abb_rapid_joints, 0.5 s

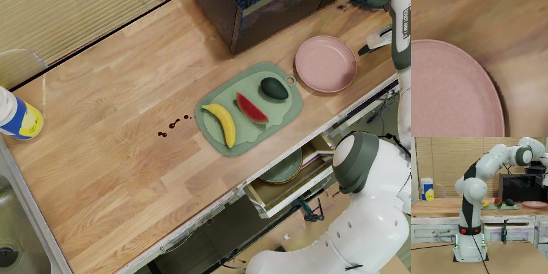R joints -69 43 8 -64 13 100 -8, 386 -612 74, 22 25 -94, -17 -94 -29, 34. Camera 244 83 991, 21 -15 -97, -57 -82 0
MoveAbsJ [-69.0,43.1,8.4,-63.9,12.9,100.3,-7.7], vmax, fine, tool0;
g_MoveTo 33.6;

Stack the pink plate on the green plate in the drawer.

MoveAbsJ [-67.2,46.9,8.4,-59.5,12.7,100.3,-6.1], vmax, fine, tool0;
g_MoveTo 34.1;
